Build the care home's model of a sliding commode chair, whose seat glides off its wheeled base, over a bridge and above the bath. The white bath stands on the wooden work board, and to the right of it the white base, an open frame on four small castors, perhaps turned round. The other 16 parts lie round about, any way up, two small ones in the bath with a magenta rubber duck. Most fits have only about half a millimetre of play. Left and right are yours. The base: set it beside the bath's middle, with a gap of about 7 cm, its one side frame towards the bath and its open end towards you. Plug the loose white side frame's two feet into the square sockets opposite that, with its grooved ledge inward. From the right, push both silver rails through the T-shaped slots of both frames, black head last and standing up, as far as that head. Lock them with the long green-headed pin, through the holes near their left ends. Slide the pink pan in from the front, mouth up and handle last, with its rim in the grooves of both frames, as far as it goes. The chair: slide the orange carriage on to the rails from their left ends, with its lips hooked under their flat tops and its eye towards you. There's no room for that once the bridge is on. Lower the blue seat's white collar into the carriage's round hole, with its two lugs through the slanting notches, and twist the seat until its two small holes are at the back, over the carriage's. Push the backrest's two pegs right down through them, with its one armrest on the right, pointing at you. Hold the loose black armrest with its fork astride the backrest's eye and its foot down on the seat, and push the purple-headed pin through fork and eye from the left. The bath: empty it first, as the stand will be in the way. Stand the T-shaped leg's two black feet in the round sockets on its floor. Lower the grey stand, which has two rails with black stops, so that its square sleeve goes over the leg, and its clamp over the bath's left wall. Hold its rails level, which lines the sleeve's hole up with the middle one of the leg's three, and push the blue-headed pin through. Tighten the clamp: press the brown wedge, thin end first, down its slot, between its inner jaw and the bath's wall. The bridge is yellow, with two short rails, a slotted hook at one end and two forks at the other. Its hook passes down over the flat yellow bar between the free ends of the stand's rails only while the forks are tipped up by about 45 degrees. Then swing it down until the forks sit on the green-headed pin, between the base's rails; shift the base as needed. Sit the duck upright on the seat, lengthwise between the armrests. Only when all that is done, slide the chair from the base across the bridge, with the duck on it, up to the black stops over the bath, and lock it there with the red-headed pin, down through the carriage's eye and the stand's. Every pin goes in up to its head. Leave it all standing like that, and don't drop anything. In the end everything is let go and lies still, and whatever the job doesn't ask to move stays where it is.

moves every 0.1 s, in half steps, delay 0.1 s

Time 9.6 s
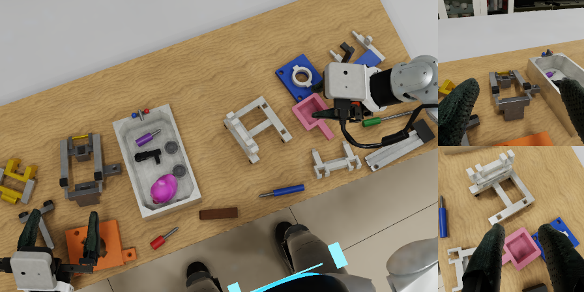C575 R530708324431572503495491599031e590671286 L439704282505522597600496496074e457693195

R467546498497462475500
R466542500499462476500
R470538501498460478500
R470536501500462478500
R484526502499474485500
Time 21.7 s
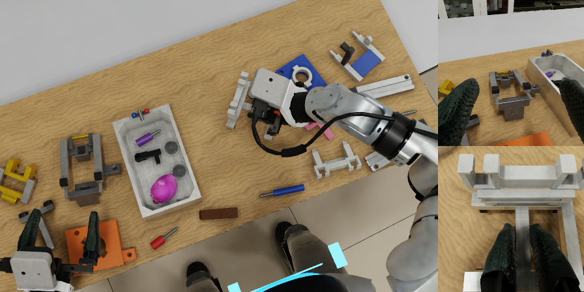C575 R508732330435573519531503595012e572690294 L439704282505522597600496496074e457693195

R492488503504498506490
R492488503505498504490
R492488503505500504490
R492488503
R491488501
R489482502504496506490
R483474504507496509490
R486476503507496509490
R485476505507496509490
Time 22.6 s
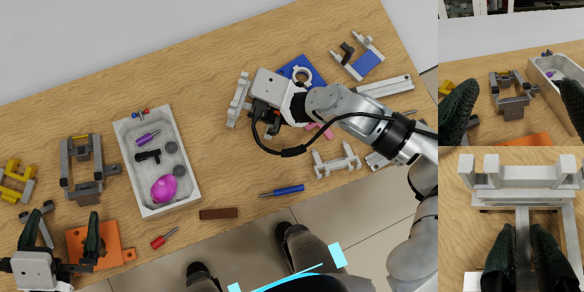C575 R508732330435573520531503595012e572690294 L439704282505522597600496496074e457693195

R488478504505496508490
R492482505504498506490
R492482505504498506490
R491482507506498507490
R491482507506498507490
R491482507506498507490
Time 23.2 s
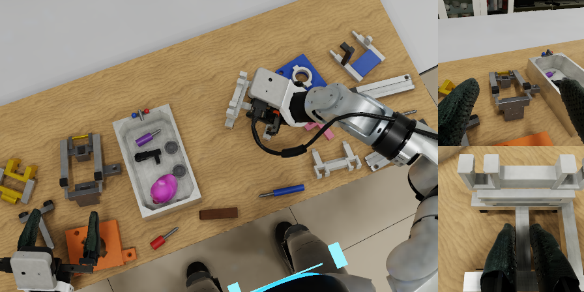C575 R508731330433572519530503595012e572690294 L439704282505522597600496496074e457693195

R492484505504500506490
R493484508505500504490
R493486506
R494488504
R493488502
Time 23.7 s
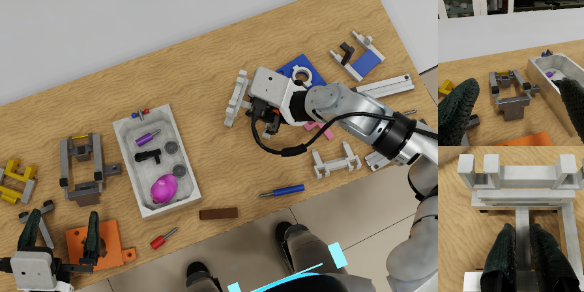C575 R507730330433572520530502595012e572690294 L439704282505522597600496496074e457693195

R492486503505498504490
R492486503505498504490
R493488502502498505490
R492488503503498503490
R492488503505498504490
R494488504
R494488504
R495488502
R493492502
R493494502
R493498502
R491502501500498504490
R493504502
R493504502
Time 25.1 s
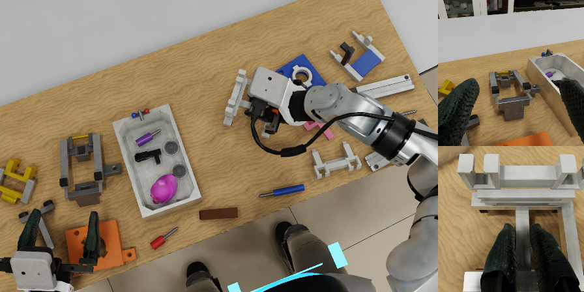C575 R507731331432571520530502595012e572690294 L439704282505522597600496496074e457693195

R494498500
R494496498
R494496498
R494494500
R494492500
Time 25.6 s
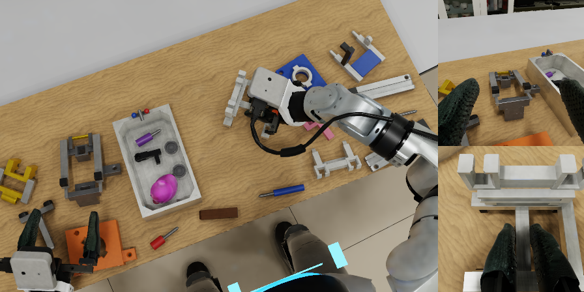C575 R507732331432571520531502595012e571690293 L439704282505522597600496496074e457693195

R494494500
R494494500
R494494500
R494494500
R494494500
R496494500
R496496499
R496496499
R498496499
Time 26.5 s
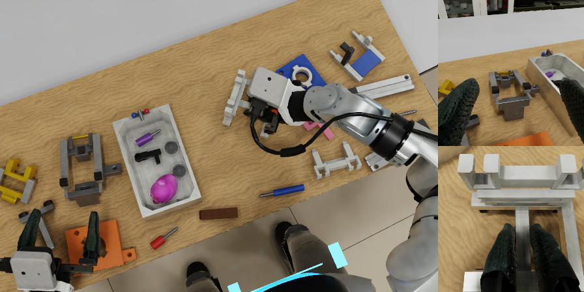C575 R506731331432570520530502595012e571690293 L439704282505522597600496496074e457693195

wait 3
R498496499
hold
hold
R502504501499502497490
R506510500497504497490
R507512498498504495490
R504508500
R504506500
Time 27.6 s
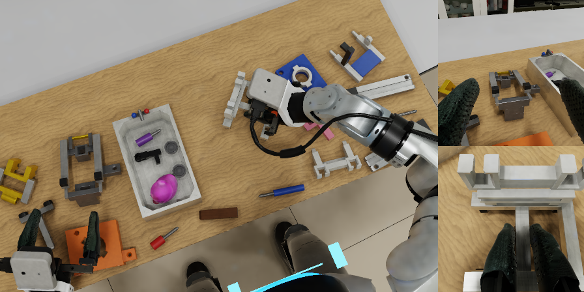C575 R507732330432571520530502595012e571691293 L439704282505522597600496496074e457693195

R503504499
R503504499
R503504499
R503504499
R503504499
R503504499
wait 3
R500502500498500499521
R502502501498500499521
R500502500498500499516
hold
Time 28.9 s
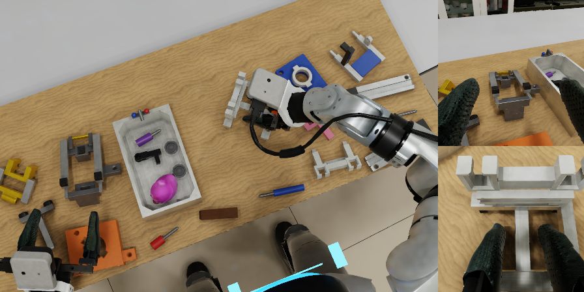C575 R507732330433571520531502595031e571691293 L439704282505522597600496496074e457693195

hold
hold
hold
hold
hold
R503492499
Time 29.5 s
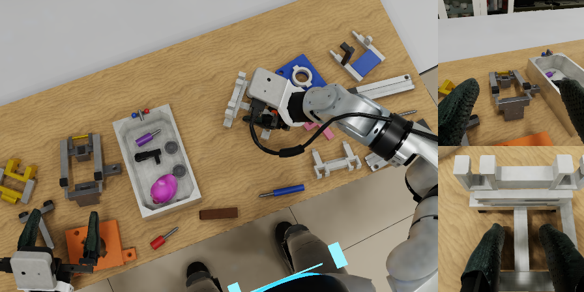C575 R507732331433572520531502595032e571690294 L439704282505522597600496496074e457693195

R505482498
R506476496
R505470498
R505468498
R505468498
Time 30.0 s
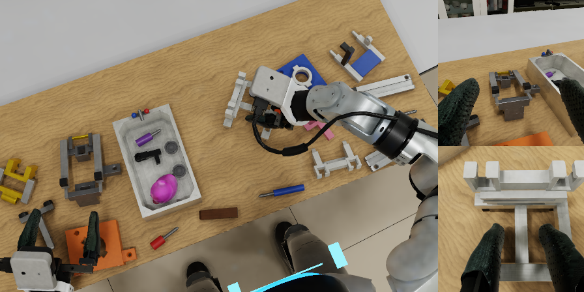C575 R508729330434572520531502595032e573689294 L439704282505522597600496496074e457693195

R513470490505484504500
R520470482508468507500
R526474478510456506500
R529480475512454502500
R528486483513454499500
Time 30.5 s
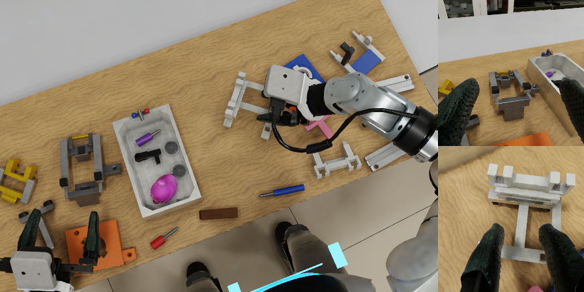C575 R512722328429569511514499599032e578684293 L439704282505522597600496496074e457693195

R528494489514456492500
R523498492513456490500
R526496495513458488500
R529496496513458488500
R531498497514458486500
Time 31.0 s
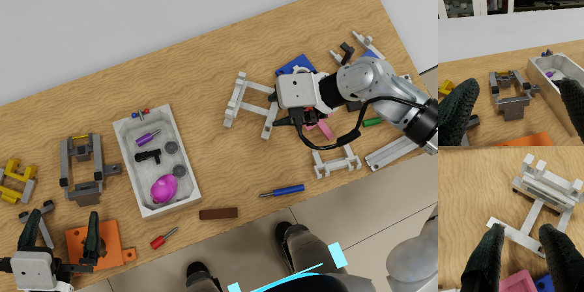C575 R517720325431572493479490597032e579680294 L439704282505522597600496496074e457693195

R531498497514458486500
R533498498515458484500
R536498497515458484500
R536500495513458484500
R536502495510458485500
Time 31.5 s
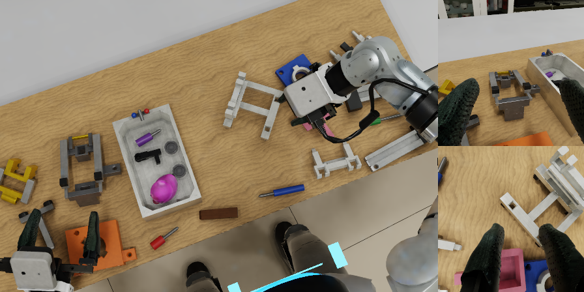C575 R523719324444581481448484584032e577677296 L439704282505522597600496496074e457693195

R536500495510458485500
R539502494510458485500
R540502492509458482500
R540502492508456484500e485478511
R540502492508456484500e485476511
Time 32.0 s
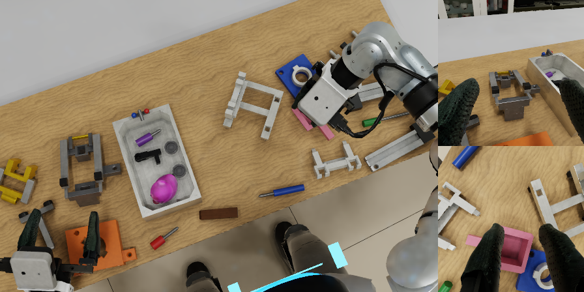C575 R530719322462588472422486561032e574675298 L439704282505522597600496496074e457693195

R543504489506458485500
R544506487503458486500
R541504488503458486500
R541506488502458488500
R543510484502458488500
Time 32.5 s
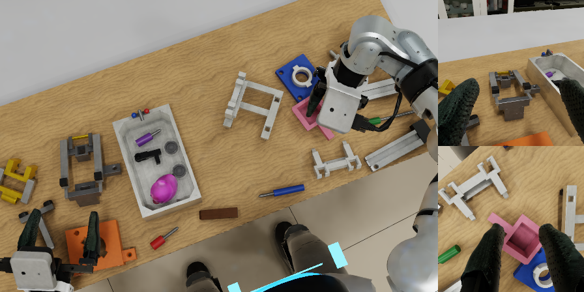C575 R537718321482593467405492529032e570670300 L439704282505522597600496496074e457693195

R542510486502458490500
R537508487504456491500
R535508488504456491500
R531510486505456491500
R530510490507456492500
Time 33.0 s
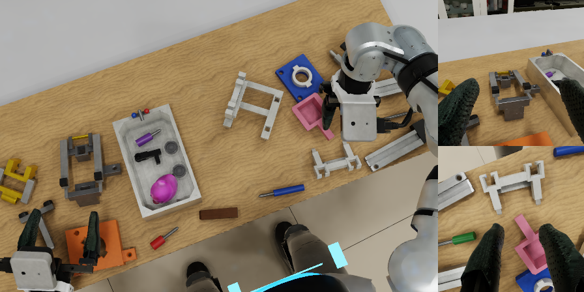C575 R545720318500594467400498495032e567667301 L439704282505522597600496496074e457693195

R522506493504472495500
R515506495503484499500
R512510496501494498500e498488499
R513514494501494498500e500486500
R520516493500496496500
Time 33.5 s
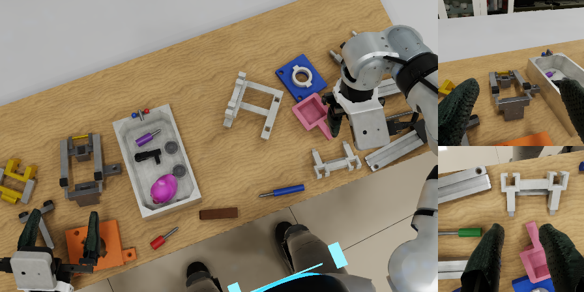C575 R548721317507595471403501477032e567666301 L439704282505522597600496496074e457693195

R520518488500496496500
R516512493
R510508497
R507504498
R507504498
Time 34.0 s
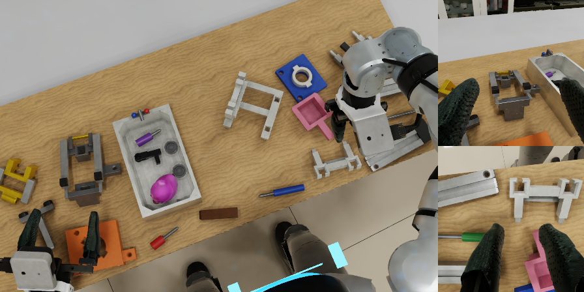C575 R550723315510595472404503474032e568665301 L439704282505522597600496496074e457693195

R505504498
R504504500
R504504500
R505504498
R505504498
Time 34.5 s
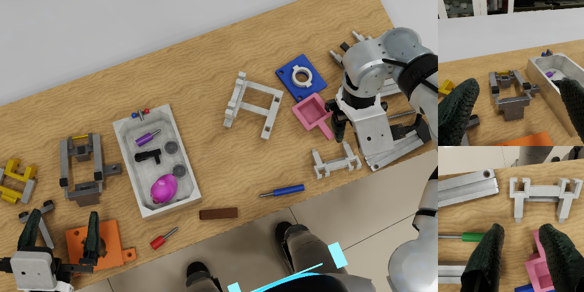C575 R550723315510596472404503474032e568665301 L439704282505522597600496496074e457693195

R505504498
R506502500
R507502498
R505502498
R505504498
R504512495
R504520491497502501500
R504526489
R502526490
R503524493
R505522493
